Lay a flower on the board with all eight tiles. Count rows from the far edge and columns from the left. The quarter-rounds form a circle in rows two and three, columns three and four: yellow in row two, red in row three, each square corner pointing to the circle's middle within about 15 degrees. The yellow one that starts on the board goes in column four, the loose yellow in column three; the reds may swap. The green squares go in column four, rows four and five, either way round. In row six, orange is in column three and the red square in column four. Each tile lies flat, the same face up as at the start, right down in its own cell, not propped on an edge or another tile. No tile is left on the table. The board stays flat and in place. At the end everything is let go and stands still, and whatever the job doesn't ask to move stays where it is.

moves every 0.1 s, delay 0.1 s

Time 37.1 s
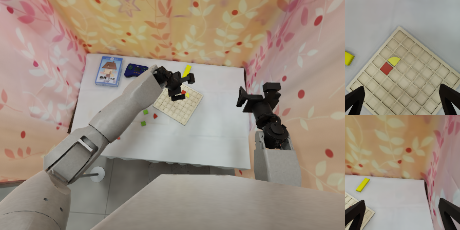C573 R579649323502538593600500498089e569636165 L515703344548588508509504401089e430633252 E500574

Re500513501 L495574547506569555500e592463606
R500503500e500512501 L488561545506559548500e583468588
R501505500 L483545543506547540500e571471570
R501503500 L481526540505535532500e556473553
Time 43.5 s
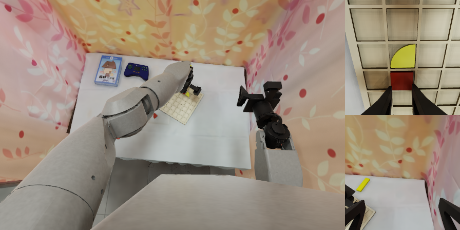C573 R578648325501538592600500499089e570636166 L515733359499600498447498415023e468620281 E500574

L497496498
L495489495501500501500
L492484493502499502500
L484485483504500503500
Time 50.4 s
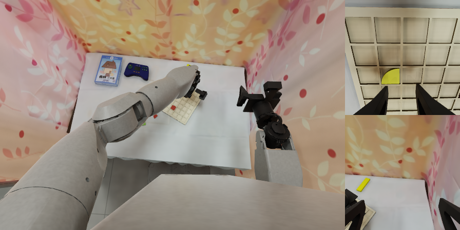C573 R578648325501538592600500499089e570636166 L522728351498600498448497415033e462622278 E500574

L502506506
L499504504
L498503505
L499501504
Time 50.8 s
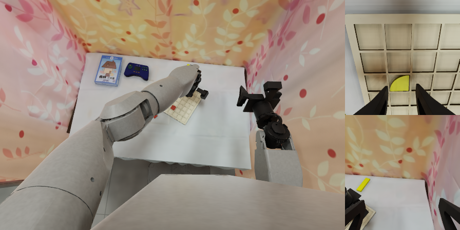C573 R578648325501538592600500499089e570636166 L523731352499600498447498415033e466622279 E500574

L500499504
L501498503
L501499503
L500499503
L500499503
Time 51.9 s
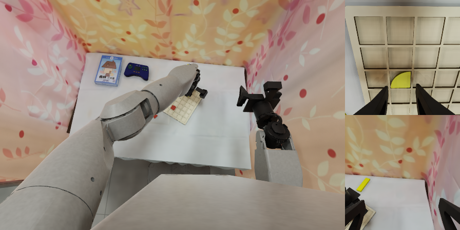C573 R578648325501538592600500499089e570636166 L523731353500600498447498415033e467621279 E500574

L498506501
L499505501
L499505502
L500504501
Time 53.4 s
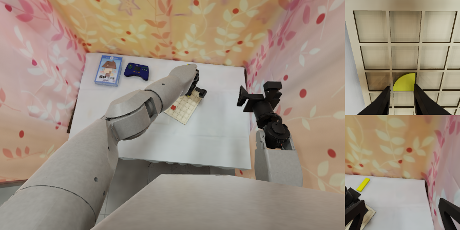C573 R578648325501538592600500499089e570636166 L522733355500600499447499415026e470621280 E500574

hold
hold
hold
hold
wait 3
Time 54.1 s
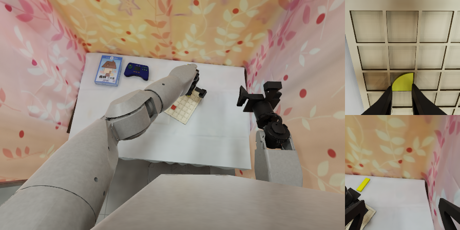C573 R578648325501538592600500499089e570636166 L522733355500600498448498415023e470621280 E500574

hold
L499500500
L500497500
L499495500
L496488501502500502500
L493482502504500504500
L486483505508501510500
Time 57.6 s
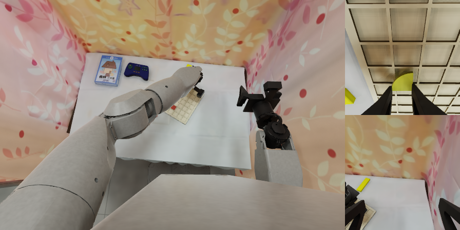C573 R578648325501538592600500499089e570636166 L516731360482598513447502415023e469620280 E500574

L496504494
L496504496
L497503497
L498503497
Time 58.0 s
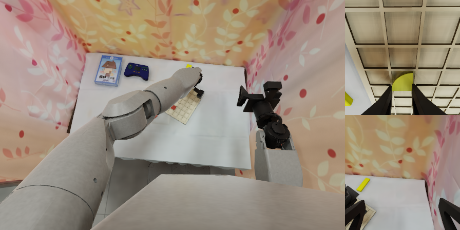C573 R578648325501538592600500499089e570636166 L516731359483598513447502415023e467621280 E500574

L497503497
L497503497
L498503498
L498502499
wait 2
L499501500500499500506
L499501500500499500506
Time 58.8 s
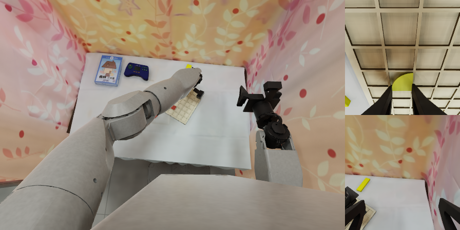C573 R578648325501538592600500499089e570636166 L515732358482598513447501415024e467621279 E500574

hold
hold
hold
hold
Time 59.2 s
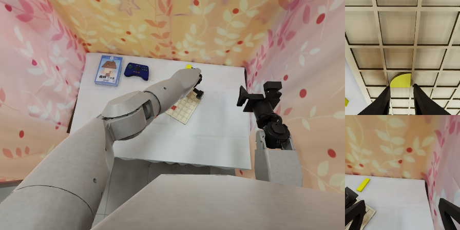C573 R578648325501538592600500499089e570636166 L515732358482598513447501415028e466621279 E500574

L500499502
L499497503
L496490500500503499500
L494483498499505499500
L481485492499508498500
L479490492499507499500
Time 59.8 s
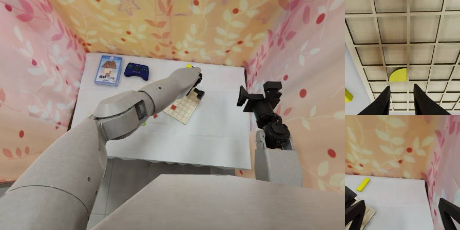C573 R578648325501538592600500499089e570636166 L515727356485598512444501417028e459621279 E500574

L468493487498508499500
L477495489499507499500
L473496483499508499513
L477499483498507499513
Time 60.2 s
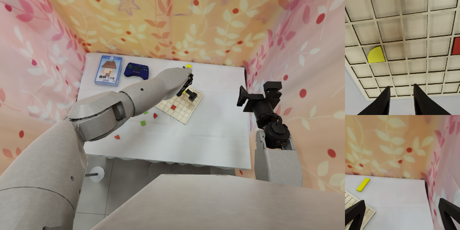C573 R578648325501538592600500499089e570636166 L506723353488598512436501423030e443620278 E500574

L469499477497508498508
L472500482498506499500
L464500477498508499500
L474501482498507499500
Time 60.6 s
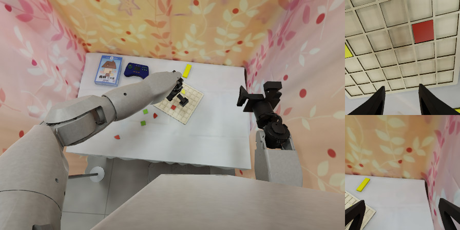C573 R578648325501538592600500499089e570636166 L496722346491599510429501430040e429619274 E500574

L467502476497509499500
L476502483498506499500
L466502476497509499500
L456504470496513498500
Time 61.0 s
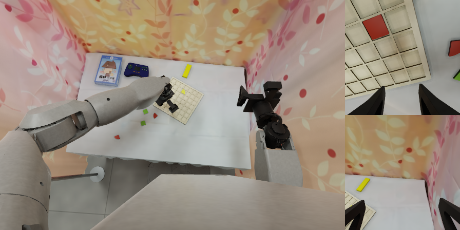C573 R578648325501538592600500499089e570636166 L485722338493599508422500438040e416616270 E500574

L449507466495515498500
L446510469495514499500e461488477
L457512478496513500500e475492484
L469514483495513499500
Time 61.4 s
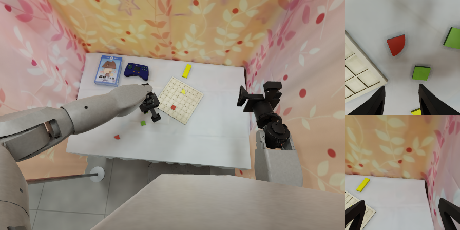C573 R578648325501538592600500499089e570636166 L467724327497600503411498454040e403611264 E500574

L486513493497509499500
L494511503499505499500
L499508508
L501506508
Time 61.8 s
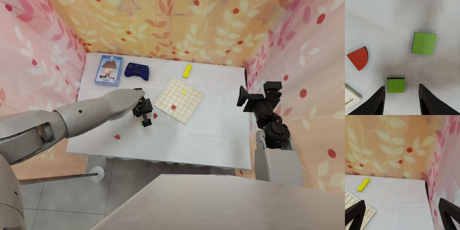C573 R578648325501538592600500499089e570636166 L461729323498600499407498464040e400610261 E500574

L503504505
L503503503
L503502502
L502501501
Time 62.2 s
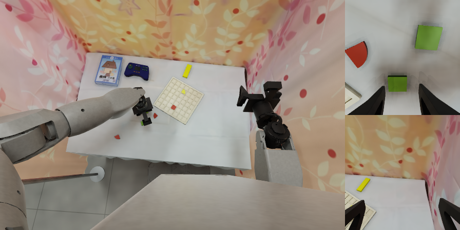C573 R578648325501538592600500499089e570636166 L461730324499600499406498465040e401611262 E500574

L502501501
L502501501
L502501501
L502501501
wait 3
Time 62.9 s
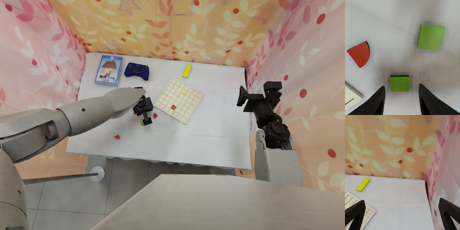C573 R578648325501538592600500499089e570636166 L462730325499600499406499465040e402611263 E500574

hold
L500503504
L500506508
L500506509
L502504507
L502505502
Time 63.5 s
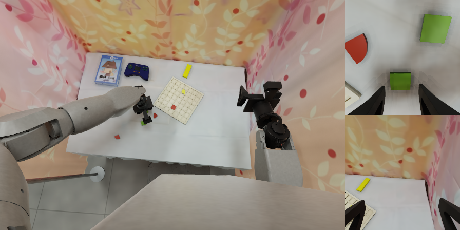C573 R578648325501538592600500499089e570636166 L461732327499600499406499465040e403612264 E500574

L500507499
L500508498
L499507497
L500506498
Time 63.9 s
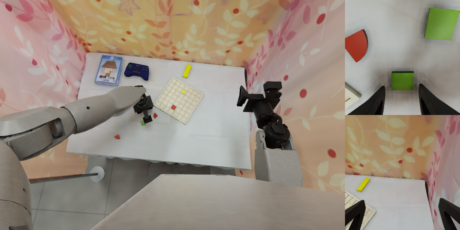C573 R578648325501538592600500499089e570636166 L461734328499600500406499465040e405612264 E500574

L501505497
L500504497
L501503497
L500503497
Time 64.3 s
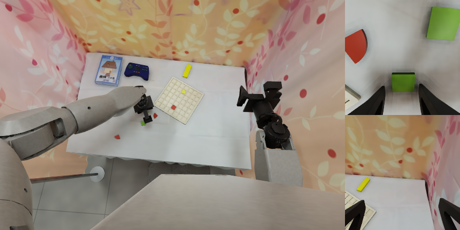C573 R578648325501538592600500499089e570636166 L461734328499600500406499465040e405613264 E500574

L500502498
L500502498
L500502498
L500502498
L500502498
L500502499
L500502499
L500502499
L500502499
L500502499
L500502499500500500481
L500501499500500500481
L499502499500500500489
L499502499
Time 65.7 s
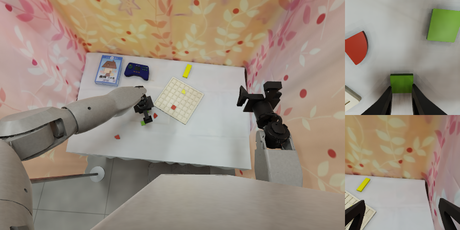C573 R578648325501538592600500499089e570636166 L462734328499600500406499465023e405613264 E500574

hold
hold
L502491500501497501500
L505481500502495502500
L521473505503488504500
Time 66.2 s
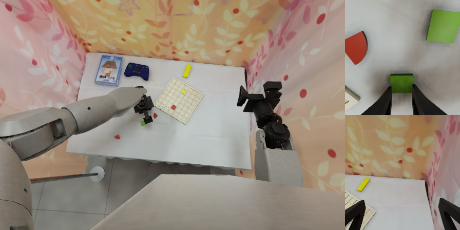C573 R578648325501538592600500499089e570636166 L462734327497600500407497463023e405613264 E500574

L539469513506483505500
L562474517507480505500
L576479516507481504500
L556487511504489502500
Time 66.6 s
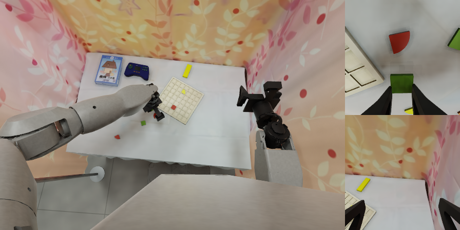C573 R578648325501538592600500499089e570636166 L473725330486599505420492441023e410615265 E500574

L545493510503490503500
L522497510502490504500
L529498514503487505500e537513507
L529496512502490503500
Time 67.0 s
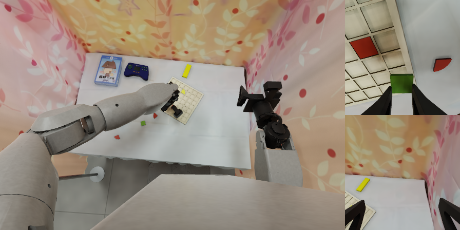C573 R578648325501538592600500499089e570636166 L489723332480598506431490429023e424621269 E500574

L538501512502487504500
L533505513502485506500
L524504512502488505500
L519503512502494501500
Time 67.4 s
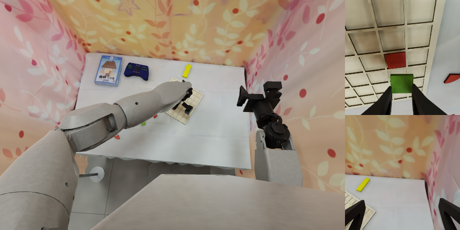C573 R578648325501538592600500499089e570636166 L499726334471596504445487418023e439624271 E500574

L509505514501495501500
L501505515501496501500
L501503512
L503499510
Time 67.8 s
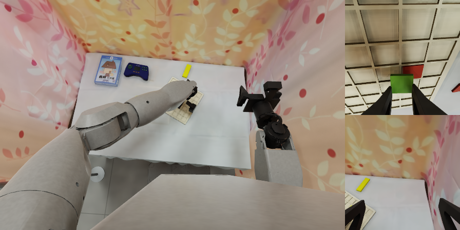C573 R578648325501538592600500499089e570636166 L502730337469595503449486415023e448626272 E500574

L504498509
L503497507
L502496507
L502495507
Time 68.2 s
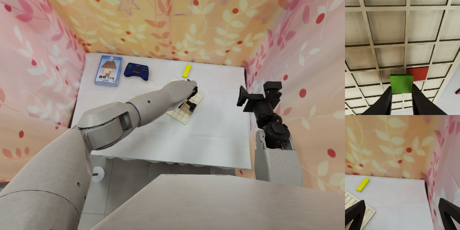C573 R578648325501538592600500499089e570636166 L502730338469595503449487415023e449626273 E500574

L502495507
L502495507
L502497504
L501498503
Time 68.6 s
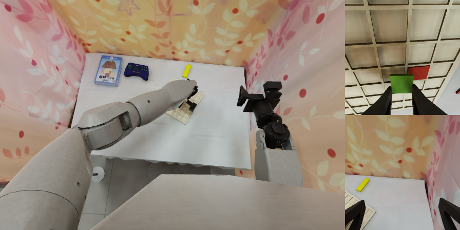C573 R578648325501538592600500499089e570636166 L503730338470595503450487415023e449626273 E500574

L501498502
hold
hold
hold
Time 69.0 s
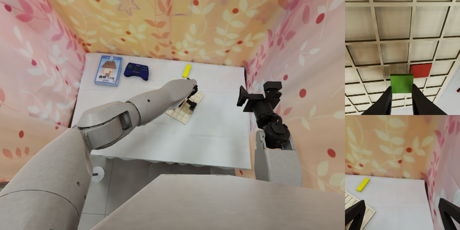C573 R578648325501538592600500499089e570636166 L503729339470595503450487415023e449625273 E500574

hold
L500505500
L501508500
L503509499
L503507499
L503505499
L504503500
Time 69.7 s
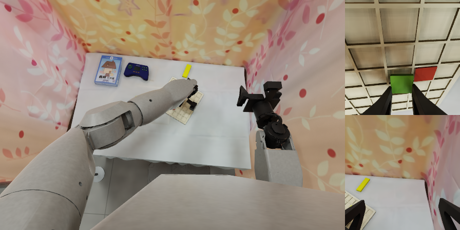C573 R578648325501538592600500499089e570636166 L503731340470595504450487414023e451626273 E500574

L504501501
L504501501
L504502500
L503502500
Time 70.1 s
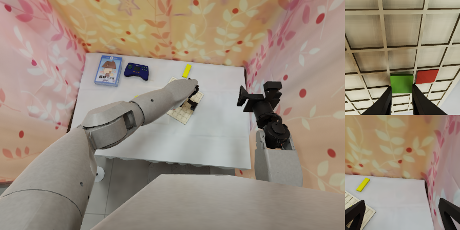C573 R578648325501538592600500499089e570636166 L504731340470595503450487415023e452626273 E500574

L502502500
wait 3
L500500500
L500498500
L498500499
L495502498
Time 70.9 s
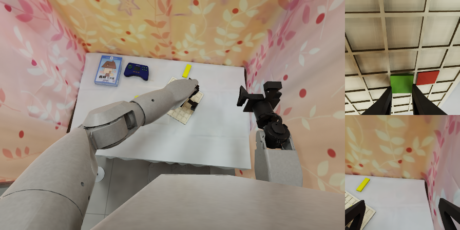C573 R578648325501538592600500499089e570636166 L505731340470595503450487415023e453626273 E500574

L496504498
L498506498
L500504499
L500503498
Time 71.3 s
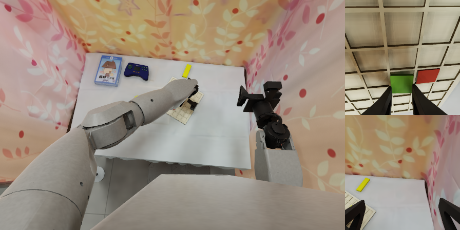C573 R578648325501538592600500499089e570636166 L504731340470595504450487415023e452626273 E500574

L500502498
L500502498
L500502498
L500502498
L500502498
L500502499
L500502499
hold
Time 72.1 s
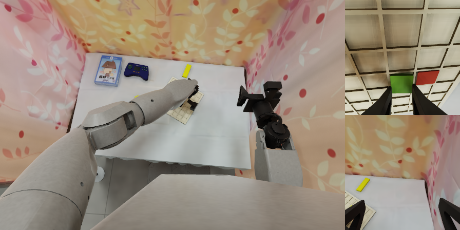C573 R578648325501538592600500499089e570636166 L504732340470595504450487415023e452626273 E500574

hold
L500501500500500500506
L500501500500500500506
hold
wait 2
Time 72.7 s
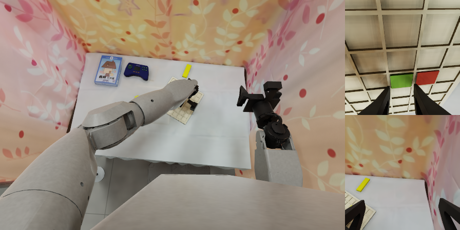C573 R578648325501538592600500499089e570636166 L504732340470595504450487415028e452626273 E500574

hold
L500499501
L499497502
L495490500500503500500
L492483498500506499500
L481484491500509497500
L475489491500508497500
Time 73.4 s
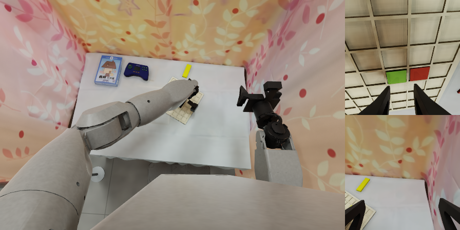C573 R578648325501538592600500499089e570636166 L504728338473596504445488418028e446625272 E500574

L467492486499510497500
L474495487499508498500
L470497479498510497513
L475499480498509497513
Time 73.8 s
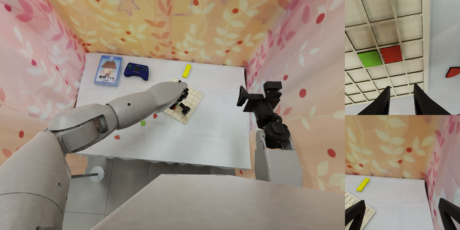C573 R578648325501538592600500499089e570636166 L495723333478597507434491425031e430623270 E500574

L467498475498511497508
L470499479499509498500
L460501475498511497500
L469501481498509497500
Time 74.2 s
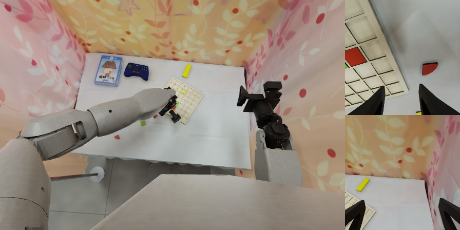C573 R578648325501538592600500499089e570636166 L486723325484598508424493436040e415619264 E500574

L463501475497511497500
L471501480498509498500
L464504475497512497500
L458507470496517496500
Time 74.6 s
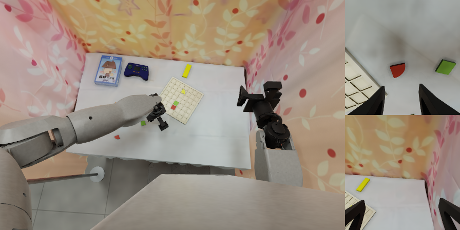C573 R578648325501538592600500499089e570636166 L475723316491599507415495448040e402614259 E500574

L456510472494519496500
L455513478494517498500
L473513494497511498500e490496492
L487511503499506499500e500502497
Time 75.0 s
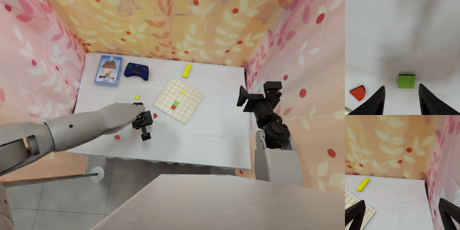C573 R578648325501538592600500499089e570636166 L461727305498600500404498471040e392609254 E500574

L497509507
L500508505
L501505504
L500504503
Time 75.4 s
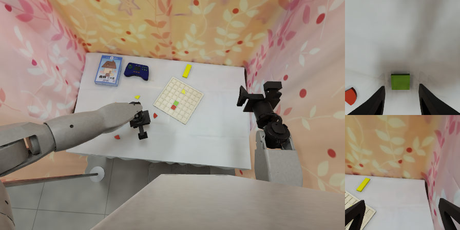C573 R578648325501538592600500499089e570636166 L459730308499600500403499474040e393609253 E500574

L499503502
L499502501
L498501501
hold
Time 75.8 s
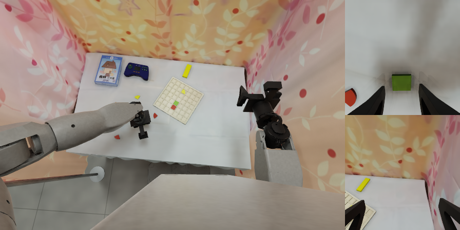C573 R578648325501538592600500499089e570636166 L460731308499600500403499474040e393610254 E500574

L499503504
L499506507
L499507508
L500504506
L500504503
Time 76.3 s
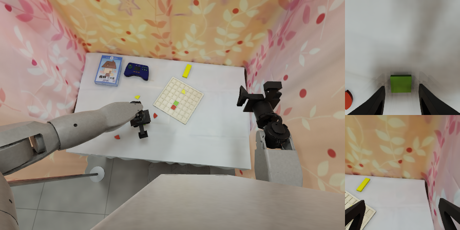C573 R578648325501538592600500499089e570636166 L459733309499600500403499474040e395611254 E500574

L499506501
L498507500
L499506500
L499505500
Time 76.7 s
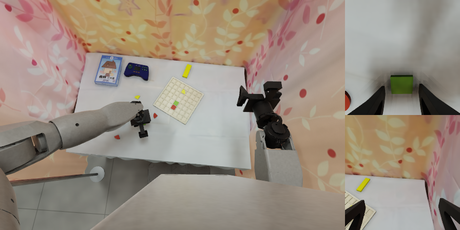C573 R578648325501538592600500499089e570636166 L459734310499600500403499474040e396611255 E500574

L500503500
L500503499
L500503499
L500503499
L500503499
L500503499
L500502499
L500502499
L500503499
L500502499
L500502499
L500503499
L500503499
L500502499499499500480
L500502499499499500480
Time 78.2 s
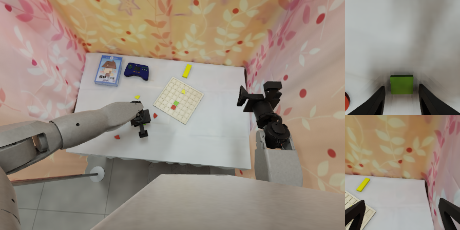C573 R578648325501538592600500499089e570636166 L459734311499600500403499474036e396611255 E500574

L498503499499500500489
L498502499
L498502499
L498502499
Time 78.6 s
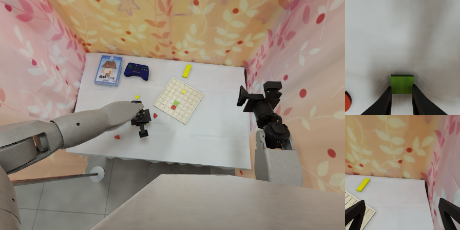C573 R578648325501538592600500499089e570636166 L459734311499600500403499474023e396611255 E500574

L501492501501497501500
L504482503502494502500
L518476513504488504500
L536473525506484503500
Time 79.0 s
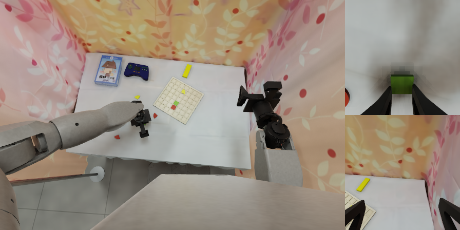C573 R578648325501538592600500499089e570636166 L459732310495600501405496468024e397612255 E500574

L555477534506483503500
L567481535505484503500
L550488525503491501500
L543491526503491501500
